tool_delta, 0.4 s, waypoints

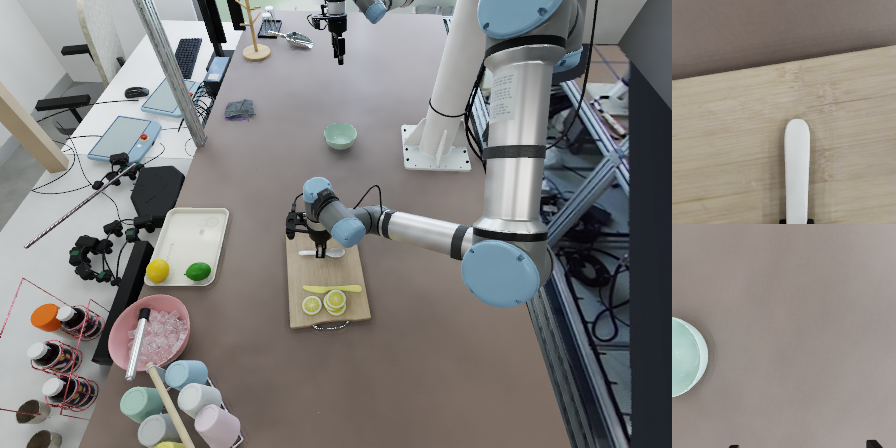R 14 779 1376, 4 98 -21, -19 22 96, 87. L -42 972 571, 0 100 0, 4 0 100, 14. Camera 1004, 0 82 58, 100 0 0

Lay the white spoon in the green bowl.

R500500500500500500501 L498517438500500500486
